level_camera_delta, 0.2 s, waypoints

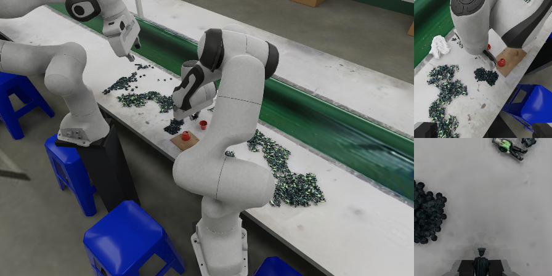R -65 909 1000, 1 100 -1, 80 0 60, 12. L -277 564 988, 26 96 -1, -9 1 -100, 78. Camera 941, 0 73 69, 100 1 0

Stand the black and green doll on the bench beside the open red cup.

R492515504500500500496 L500500500
